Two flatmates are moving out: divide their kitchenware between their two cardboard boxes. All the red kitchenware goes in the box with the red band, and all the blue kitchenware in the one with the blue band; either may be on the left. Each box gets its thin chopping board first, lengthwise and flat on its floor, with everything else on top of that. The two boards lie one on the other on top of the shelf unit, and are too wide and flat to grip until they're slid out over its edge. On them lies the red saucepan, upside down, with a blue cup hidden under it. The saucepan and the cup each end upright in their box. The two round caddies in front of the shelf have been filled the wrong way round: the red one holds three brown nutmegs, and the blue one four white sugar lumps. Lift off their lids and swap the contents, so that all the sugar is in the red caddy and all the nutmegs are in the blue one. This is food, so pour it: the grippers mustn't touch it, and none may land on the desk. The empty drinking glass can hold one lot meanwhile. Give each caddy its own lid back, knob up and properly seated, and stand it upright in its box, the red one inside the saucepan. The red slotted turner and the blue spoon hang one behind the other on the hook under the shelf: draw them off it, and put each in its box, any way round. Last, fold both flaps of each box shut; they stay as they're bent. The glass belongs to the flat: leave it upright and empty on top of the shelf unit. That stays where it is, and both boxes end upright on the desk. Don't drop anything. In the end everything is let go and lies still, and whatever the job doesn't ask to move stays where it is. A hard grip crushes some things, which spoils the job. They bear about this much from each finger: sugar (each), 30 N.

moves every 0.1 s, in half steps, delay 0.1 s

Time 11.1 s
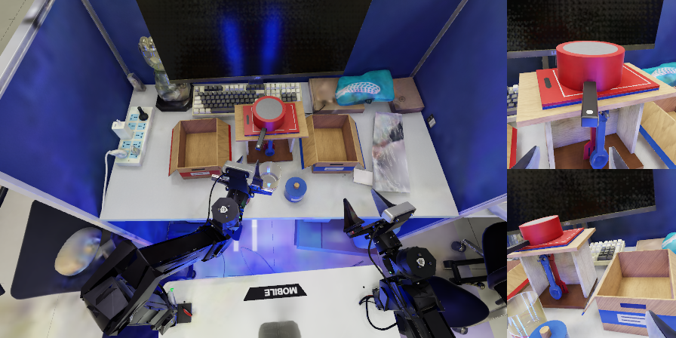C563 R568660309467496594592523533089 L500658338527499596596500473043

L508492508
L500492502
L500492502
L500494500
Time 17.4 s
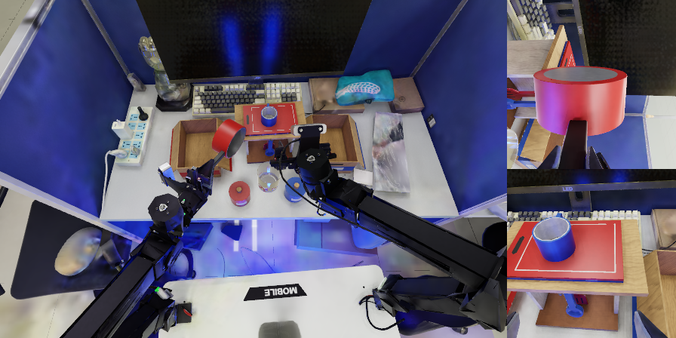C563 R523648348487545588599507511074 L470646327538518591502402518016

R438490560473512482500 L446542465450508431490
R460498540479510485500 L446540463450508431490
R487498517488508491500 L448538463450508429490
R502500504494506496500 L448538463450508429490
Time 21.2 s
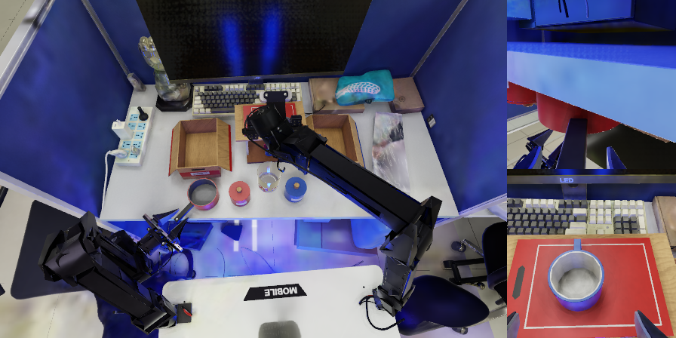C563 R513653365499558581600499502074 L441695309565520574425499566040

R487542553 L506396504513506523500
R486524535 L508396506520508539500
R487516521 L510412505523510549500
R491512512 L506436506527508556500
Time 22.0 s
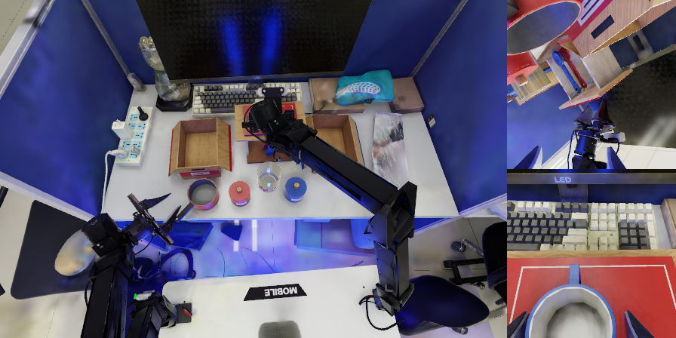C563 R512658374498557582600499503049 L443668311555534576450440563040

R494510502498496500487 L493470514536504566500
R496510502498498500487 L495468516536504566500
R496508500498498500487 L495462518536502566500
R498504498 L506450536530498568500
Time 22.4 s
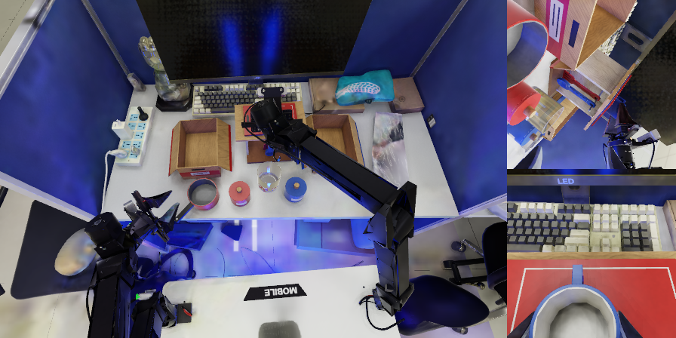C563 R512658374497557582600499504049 L444665313543539581481416550040

R498498498 L515438551524494570500
R513478483498496500490 L517438555517490553500
R528460470 L513448551508488539500
R558472435500492498490 L504466532505490520500
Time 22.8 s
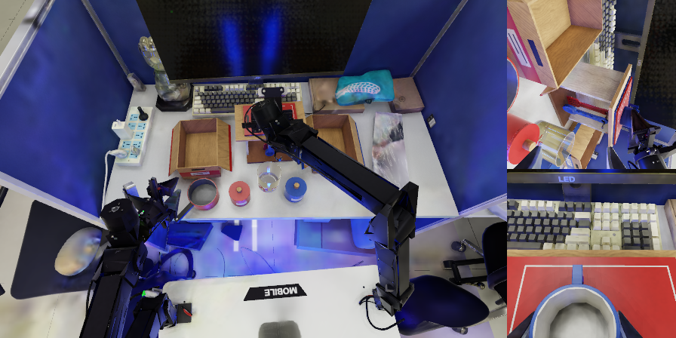C563 R514657371496559581600499506049 L449657321527546585511411544040

R581488415502490500490 L497476516508494508500
R590500407504488502490 L494484508506496502500
R587500411506486504490 L498482508508500500500
R587508415506486502490 L498482508508500500500
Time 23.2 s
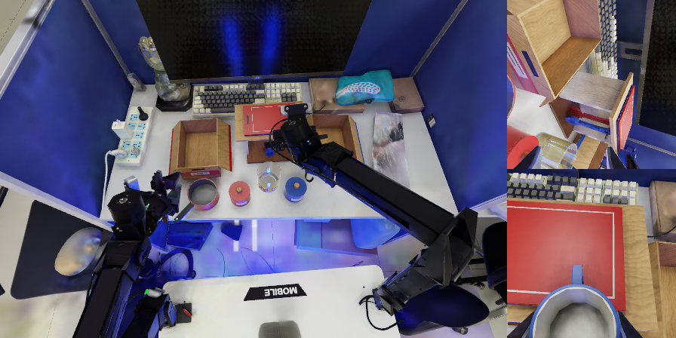C563 R531658353490560579599499513049 L449656322524547585513412545040

R589520419506486502490 L500480508508500500500
R590536429506484500490 L500482508506500500500
R590548439506484500490 L500486506
R587562451506484500490 L500492504
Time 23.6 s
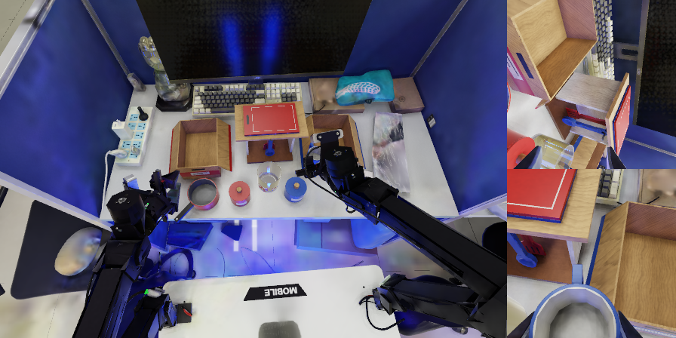C563 R550667338483560578598499522049 L449655323523545586513411543040

R583570459506484502490
R582574465506482502490
R582574467506482500490
R566586474506484500490
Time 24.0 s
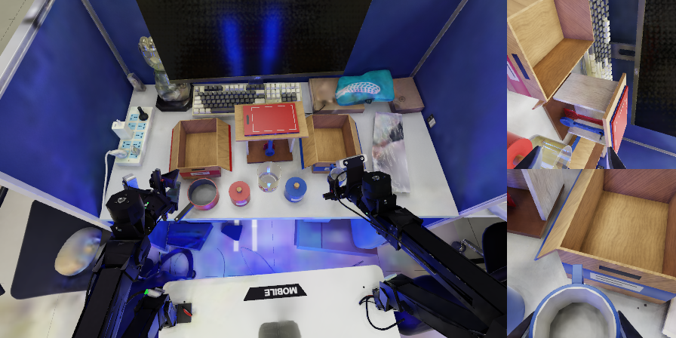C563 R566681330478560576596500528049 L449654323523544586513410542040

R547596481508484500490
R520580495508488500490
R504554506510494499490
R495522514512496501490
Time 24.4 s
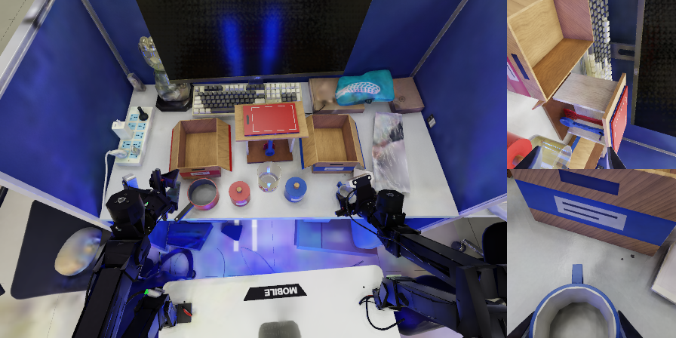C563 R575702326473561574594500534049 L449654323523544586513410542040

R497510510508498500490
R500506504
R500510500
R500510498
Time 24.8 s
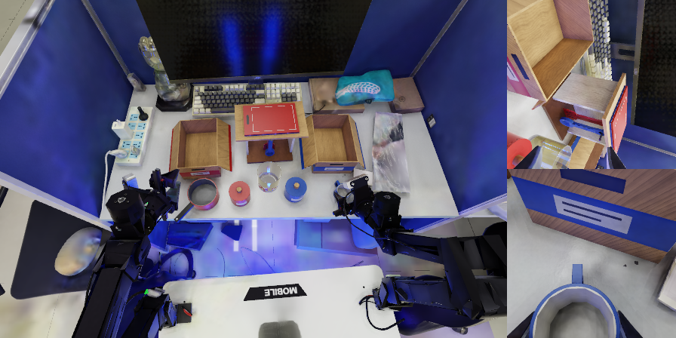C563 R574703328471557577593499536049 L449654323523544587513410542040

R502510496
R502510492
R502510492
R502510492
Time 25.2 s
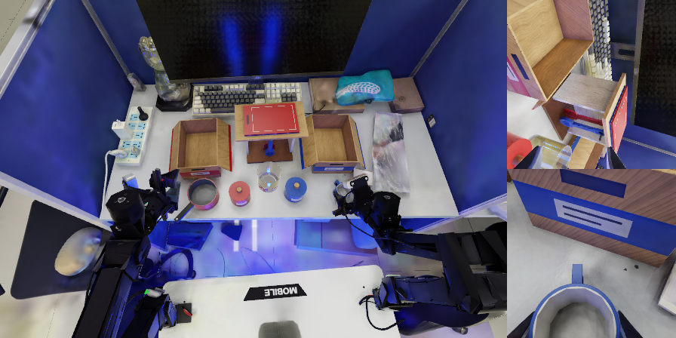C563 R574703328471556577593499536049 L449654323523544587513410542040

R502510492
R502510492
R500510492
R500508494
R502508494
R502508494
R500508494
R500508494498500500522
R502506494498502500522
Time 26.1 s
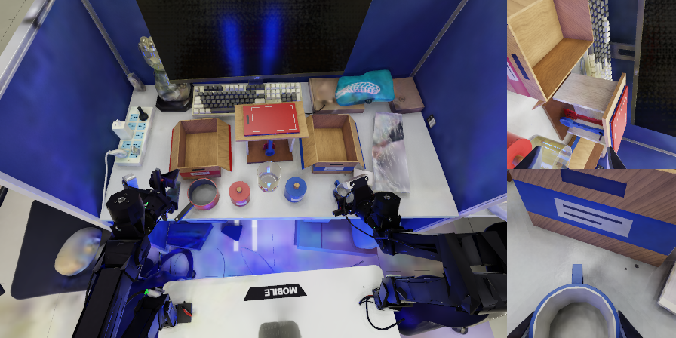C563 R574704327471558576593499536054 L449654323523544587513410542040

R504484492500500500516
R504446504512500501500
R505420488508498502460
R503402478506498502460
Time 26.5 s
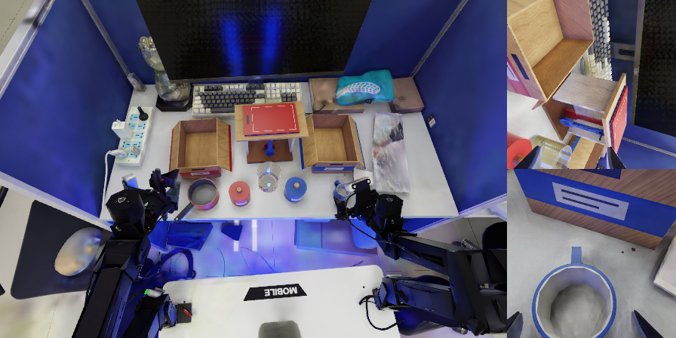C563 R576701324473560576594499534064 L449654323523544587513410542040

R490382491504498502466
R478376507500498502486
R469370520500500504495
R467370524
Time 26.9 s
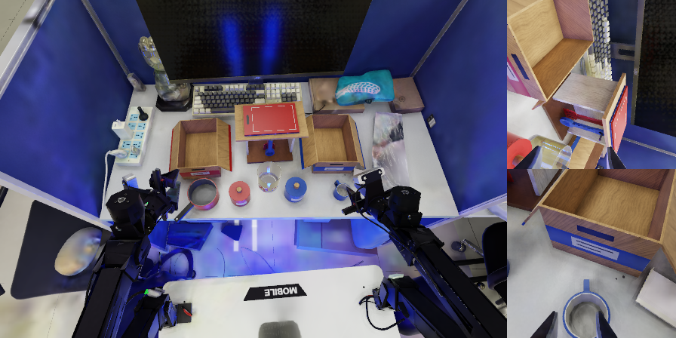C563 R573676324472559576594498535024 L449654323523544587513410542040

R448386539500506506500
R431398554500508506500
R414432571502510508500
R403452582504512508500
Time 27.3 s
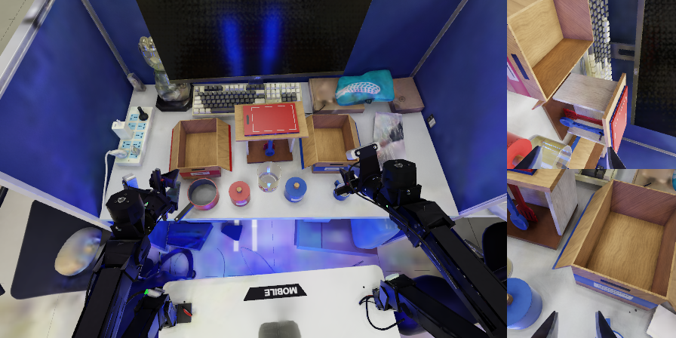C563 R563661330472561574594501534024 L449654323523544587513410542040

R397470588503512510500
R394466592507512512500
R394468592509512513500
R392470592509510513500
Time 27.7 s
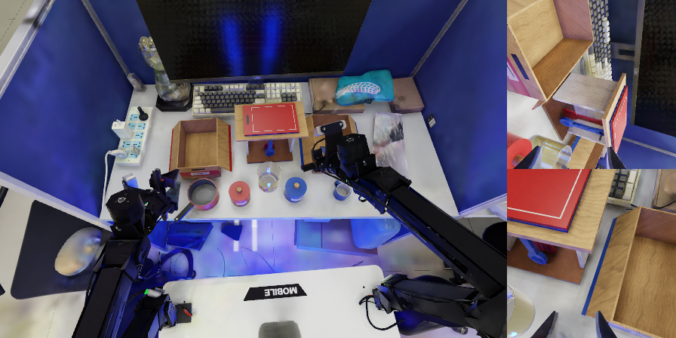C563 R541660347476563573596503529024 L449654323523544587513410542040

R413470575509508513500
R437470556507508510500
R468470534508506508500
R485476517508504506500
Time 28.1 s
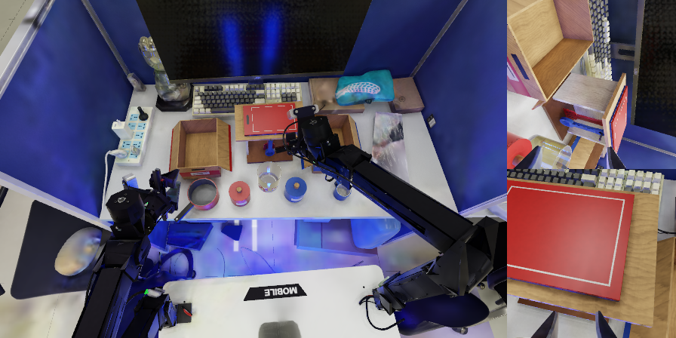C563 R528659356477563574597505526024 L449654323523544587513410542040

R493478510508502506500
R493476512508502506500
R493476512508502506500
R493476510508500506500
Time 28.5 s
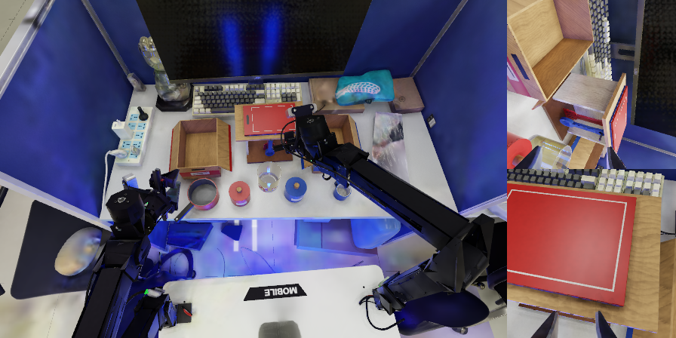C563 R528659356477563574597505525024 L449654323523544587513410542040

R494480508508500506500
R496486506506500504500
R498490502
R500494500
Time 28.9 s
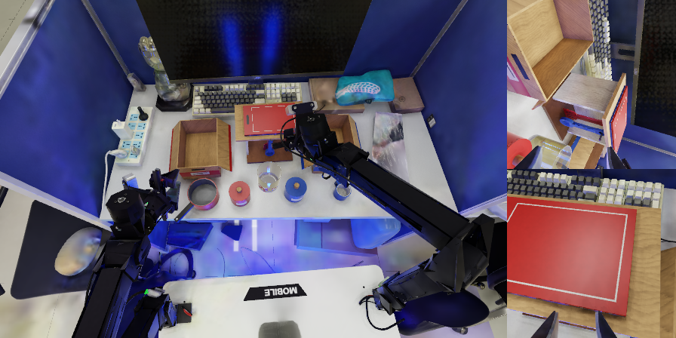C563 R528657358476560576597507525024 L449654323523544587513410542040

R500496500
hold
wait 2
R507502516494504500500 L511500521504510498500
R514504535490506499500 L520498541506520494500
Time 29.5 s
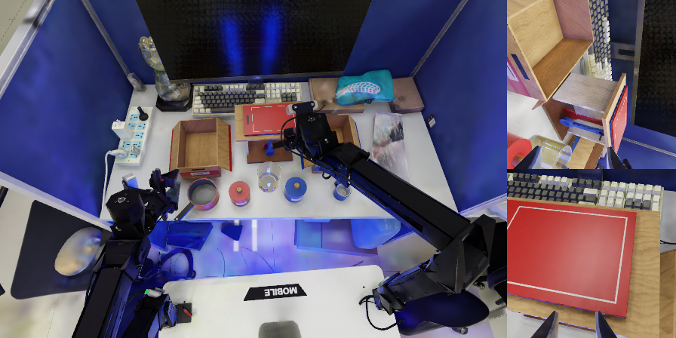C563 R527656358476560577597507525024 L449655324525544586513410542040

R530512568478512499500 L540494576515540491500
R543522589468516496500 L554488603521556487500
R534538572474512496500 L563486616525564485500
R520554541482506497500 L563482616527566486500
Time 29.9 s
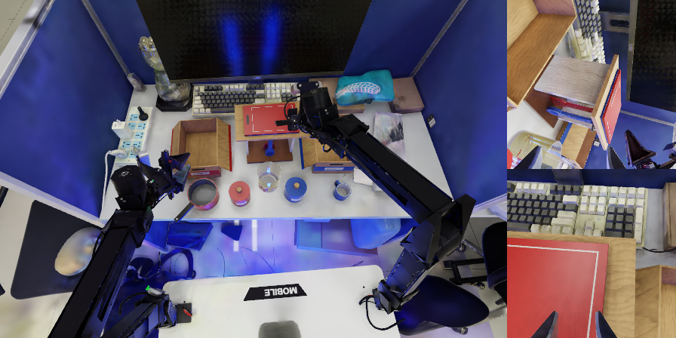C563 R534657374484568571599509514024 L457656343552536578517407532040

R501548512490500499500 L563480612527566486500
R498532502 L562482608525566485500
R498518500 L549488581521554487500
R500512500 L537492554515540491500
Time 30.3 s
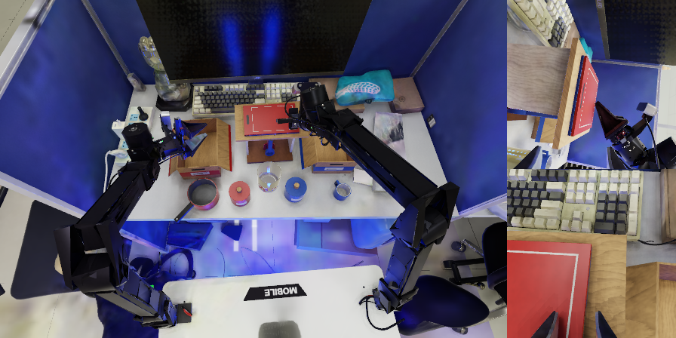C563 R534662376483570569599510514024 L466655365580520557516402512040

R492512496 L523492521508524494500
R482512493 L510492501504510498500
R464510494 L504496492
R450510493 L502496494
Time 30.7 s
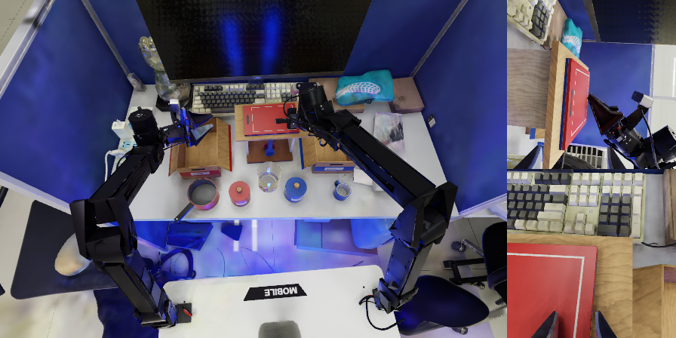C563 R531662376483570569599510514024 L468654369585516551514401507040

R444510493 L502496494
R442510493 L502496494
R450508495 L502498494
R456508495 L502498496
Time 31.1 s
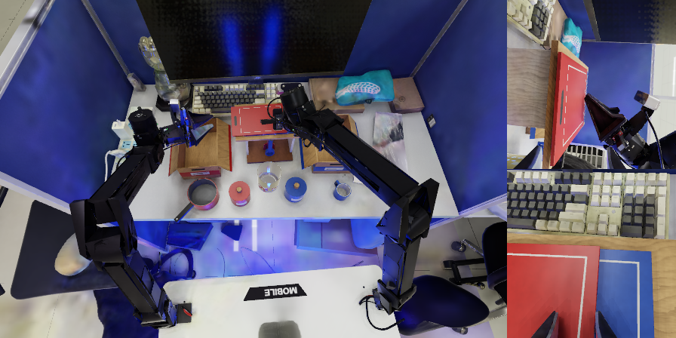C563 R520662375483570569598510514024 L468654368585516550514401507040

R472506496
R484506497
R496506500
R500506500
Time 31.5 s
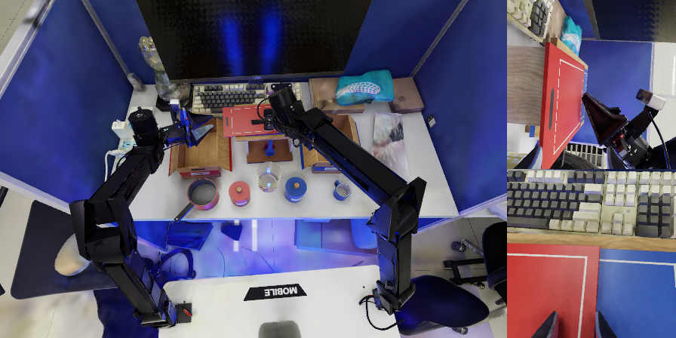C563 R515662375483571569598510514024 L469654368585516550514401507040

R500494494
R501482488
R508462458498502498540
R518448431498502498540
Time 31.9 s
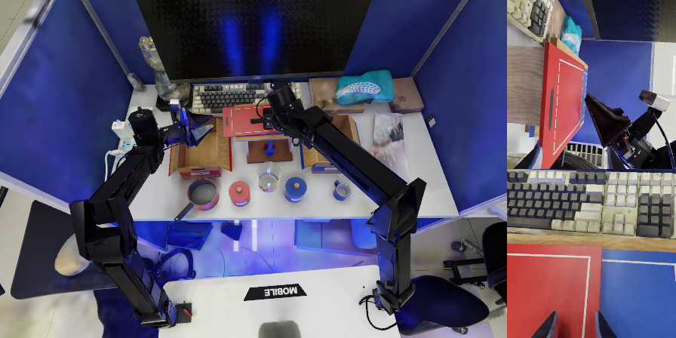C563 R515660373483571568599510514030 L469654368585516550514401507040

R521454417497514516540
R521476417494526532532
R516506441491538546520
R506512466493542552508
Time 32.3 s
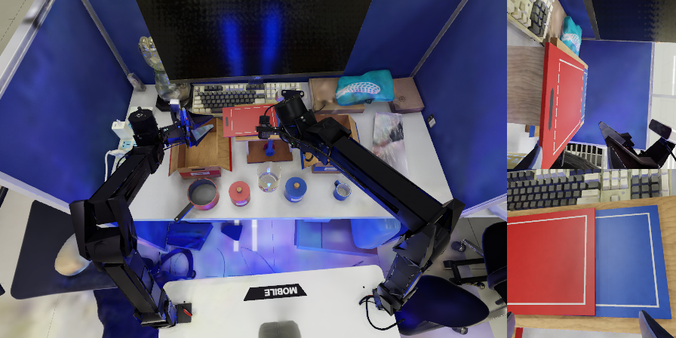C563 R518653358481571568597522504084 L469654368585516550514401507040

R503516480493544556500
R501516480493546558500
R501512478494546560500
R501512478495546558500
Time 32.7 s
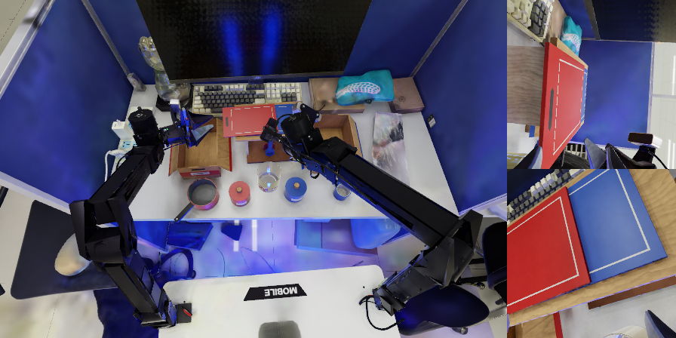C563 R518657352476566571579556474088 L469654368585516550514401507040

R503512480495546558500
R503512480493546558500
R503514480493546558500
R503514480493546558500
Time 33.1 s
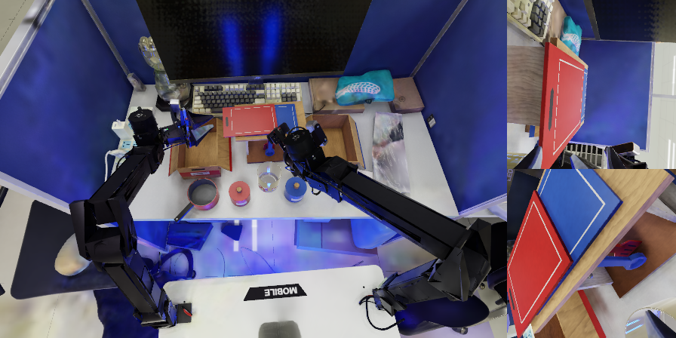C563 R518659348474561575545577454088 L469654368585516550514401507040

R505510486495536546500
R505506490498528534500
R504502496499516518500
R502502500500508508500
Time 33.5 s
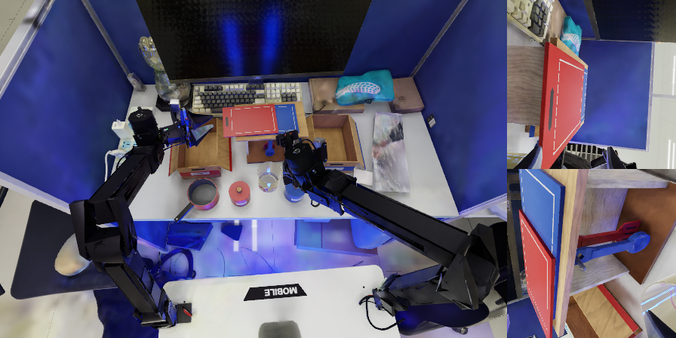C563 R518660345474556578517583446088 L469654368585516550514401507040

R504502502
R504502500
R504504500
R506504500
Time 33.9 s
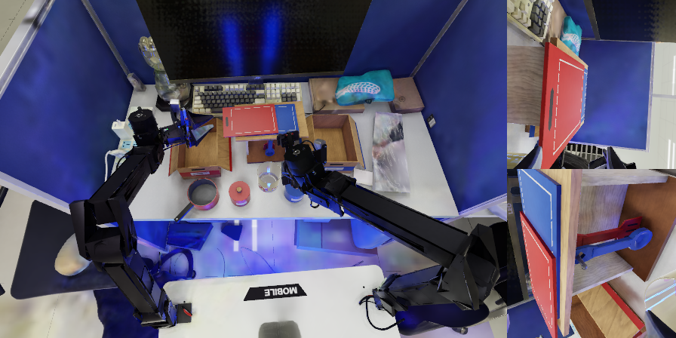C563 R518660346473556579515583446088 L469654368585516550514401507040

R504504500
hold
hold
hold
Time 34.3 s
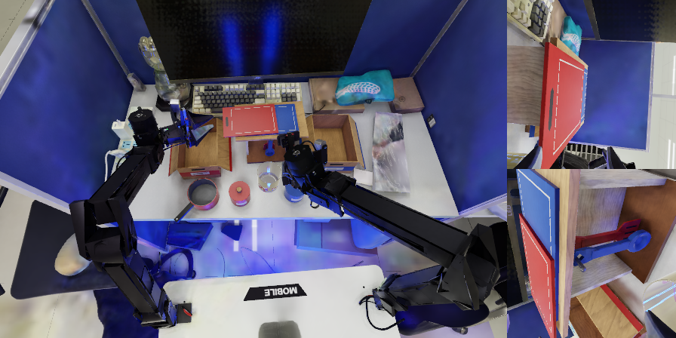C563 R519660346474556579516583446088 L469654368585516550514401507040

hold
L512520503505500490500
L526542508509498481500
L545548519511498479500
L552538529509496483500
L537512526507494488500
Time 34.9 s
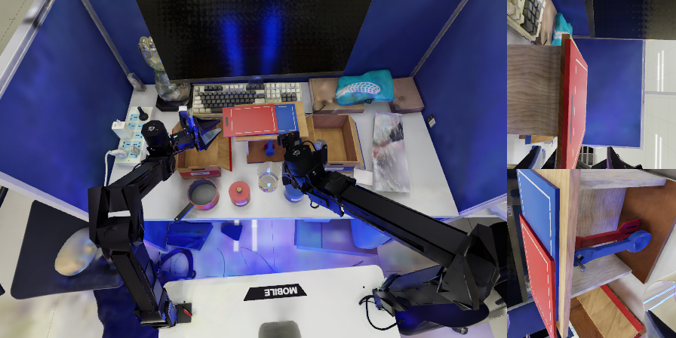C563 R519660346474556579516583446088 L476662370587504550504400501040

L519502519502494494500
L503498514
L499504510
L498508508498496500460
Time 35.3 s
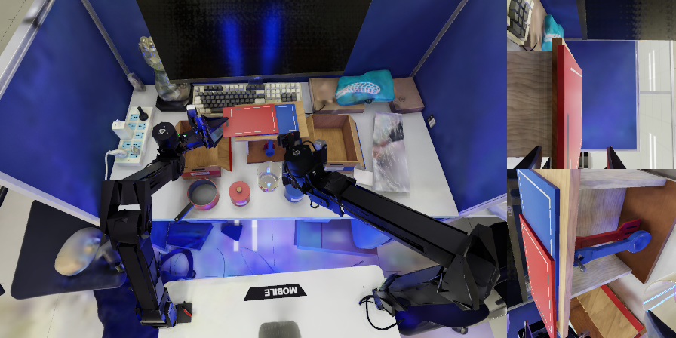C563 R519660346474556579516583446088 L479662372586502551502400500040

L500508506498498500460
L498508506498498500474
L498508506498496500494
L498502504
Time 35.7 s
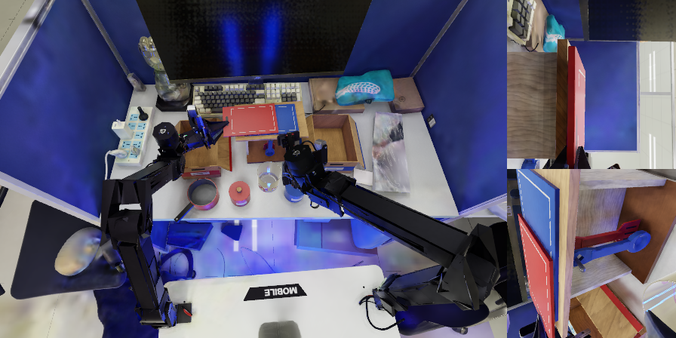C563 R519660346474556579516583446088 L479662372586502551502400501004

L498500504
L500490502
L500480500
L481466487500486500497
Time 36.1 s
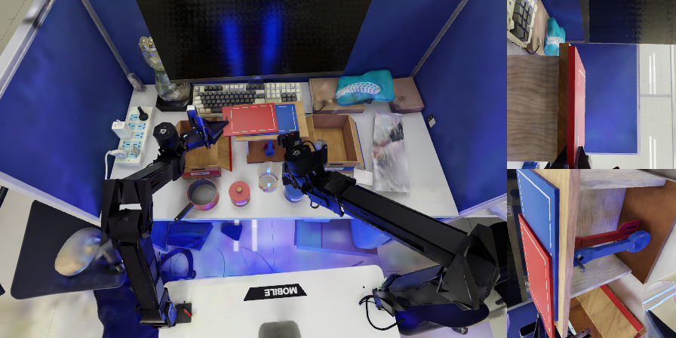C563 R519660346474556579516583446088 L479662372585502552502400502004

L463454474502474498497
L439460454504456498497
L417476445504440498497
L409484442504434500497
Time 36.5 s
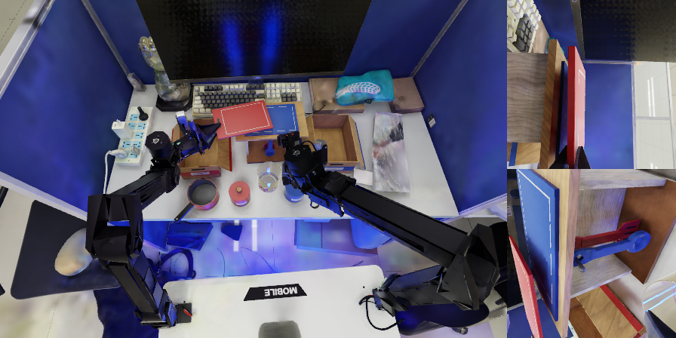C563 R519660346474556579516583446088 L470658363570504571501400504004

L411482445506432500497
L423484451504432500497
L433486456504432502497
L452490463502434502497
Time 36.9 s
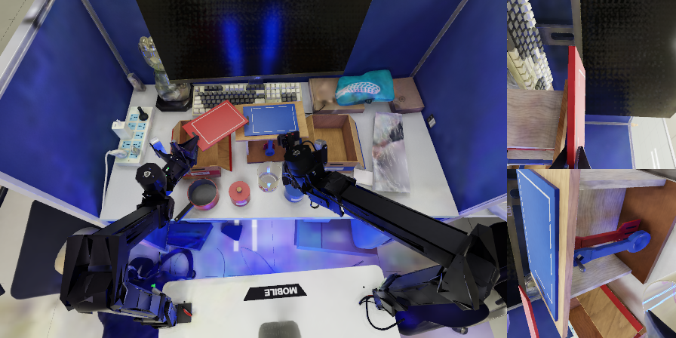C563 R519660346474556579516583446088 L456657353533505594501400505004

L464492470500432504497
L475498478494432504497
L481502483490432505497
L487510487482434507497
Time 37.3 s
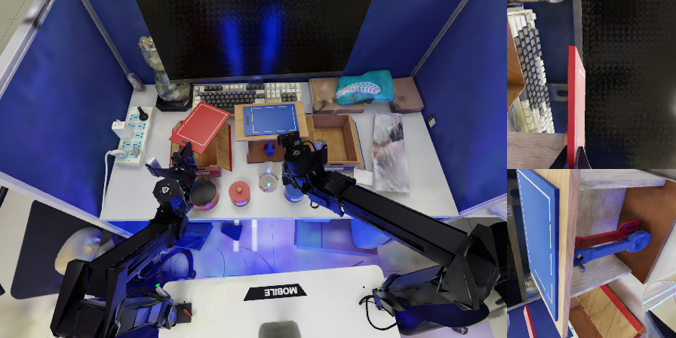C563 R519660346474556579516583446088 L454657348493509599502400509004

L490510491478434507497
L494520502464444506497
L498532508452452505497
L498532506456466503497
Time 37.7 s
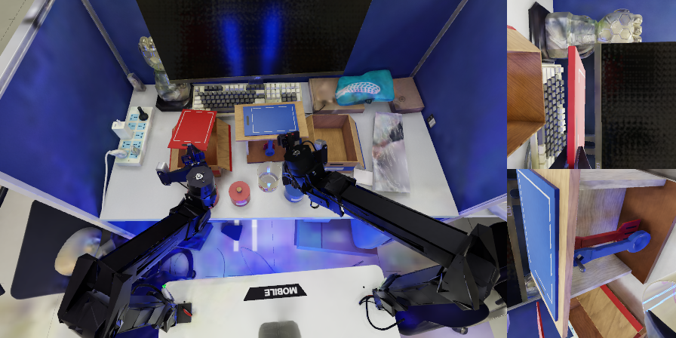C563 R519660346474556579516583446088 L455657350459525588500404528004

L496532498464474504497
L492520496480486503497
L492508494492492502497
L492500496
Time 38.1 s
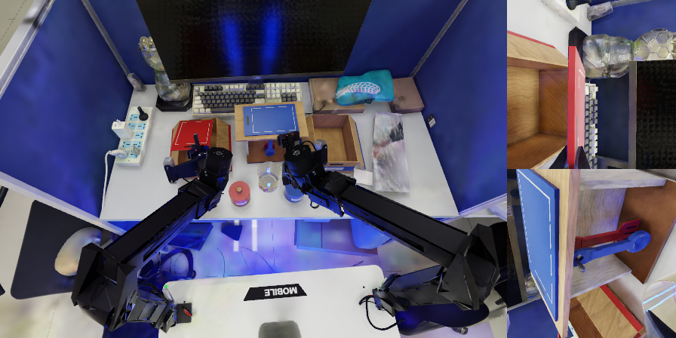C563 R519660346474556579516583446088 L455662350451538579498410543004

L494498498
L494496500
L494496500
L496498498
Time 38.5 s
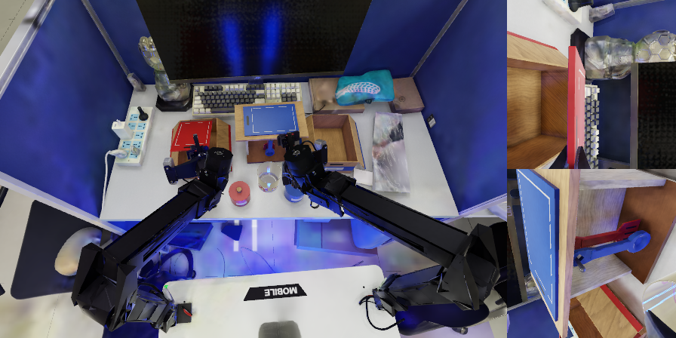C563 R519660346474556579516583446088 L455661350450538578498409542004

hold
hold
hold
hold
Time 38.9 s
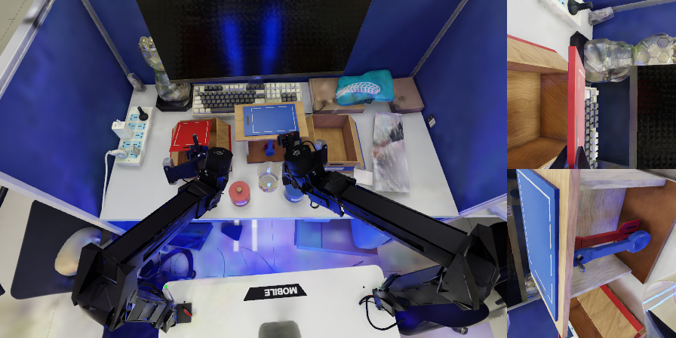C563 R519660346474556579516583446088 L455661350450538578498409542004

L501502510490500499497
L503504520478500497497
L504526530468502496497
L504552534460504496497
L504572526470504496497
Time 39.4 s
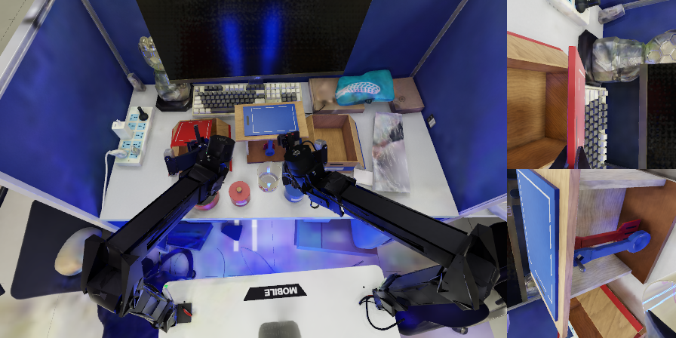C563 R519660346474556579516583446088 L455662355449547572496415553004

L503574518484502497497
L503566518
L503560522
L501542518
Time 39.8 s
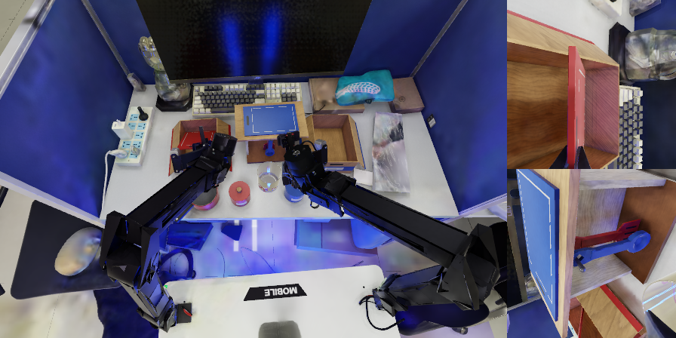C563 R519660346474556579516583446088 L455677360450555567496422562004

L501528512
L504516506
L504516502
L502512500
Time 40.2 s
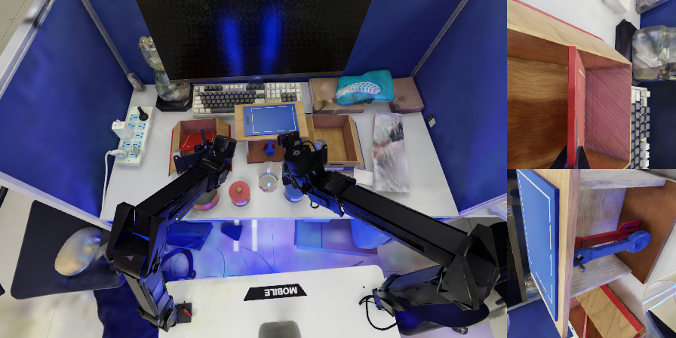C563 R519660346474556579516583446088 L455680361450555567495421561004

L502506500
hold
L502504500
L502504500
hold
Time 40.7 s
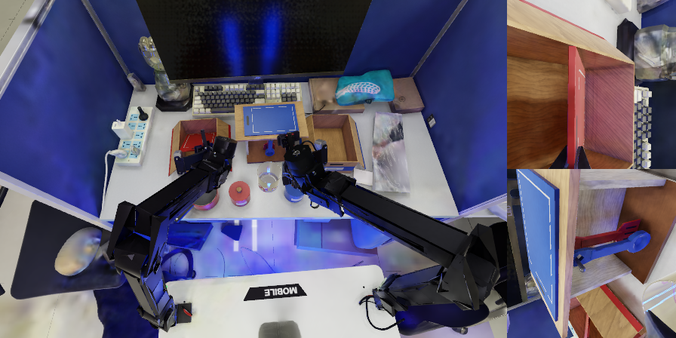C563 R519660346474556579516583446088 L455681361450555567496421561004

hold
hold
hold
L502500500500502500514
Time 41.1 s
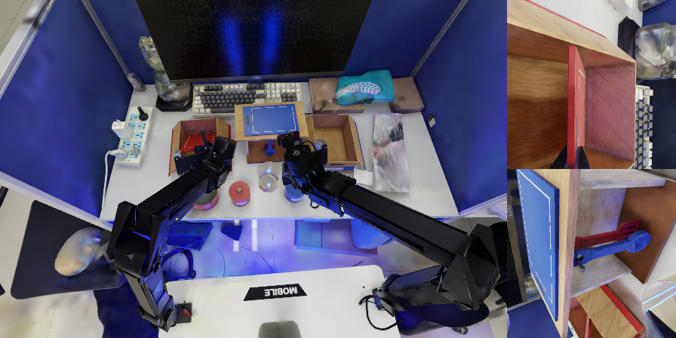C563 R519660346474556579516583446088 L455681361451555567496421561004

L502500500500502500512
L500498500486504493511
L496496500475506486500
L496502498467508482505
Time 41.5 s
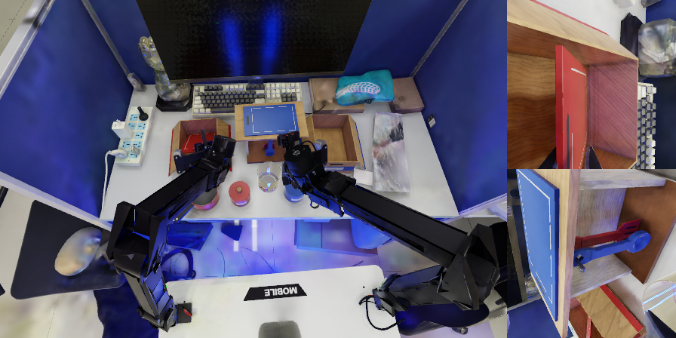C563 R519660346474556579516583446088 L455681362454561565495425566016

L499512490465508482500
L505520488463510482507
L505526488461510482505
L505528488461510484509
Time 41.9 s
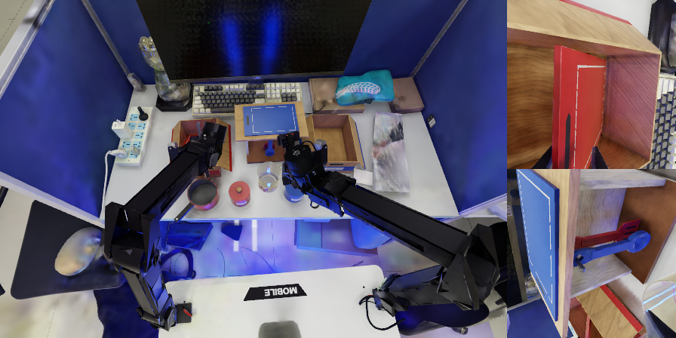C563 R519660346474556579516583446088 L455681362464576555491439579023

L503528488461510484506
R485502509498504500500 L503530488461510484510
R469506518498508500500 L503530488463510482507
R438512534496514500500 L505530488463510482512
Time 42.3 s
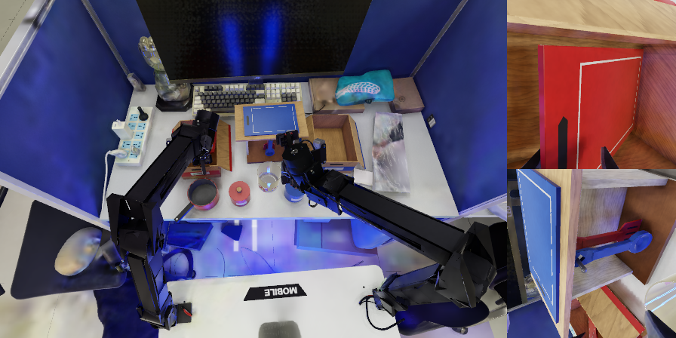C563 R516661348476557579515582445088 L455686362478591536490461592036

R417516547494520500500 L505530490463510482508
R405520552492524500500 L505532490463510484513
R407522553492526500500 L505534490463510482509
R417526551492526500500 L506534492463510482514
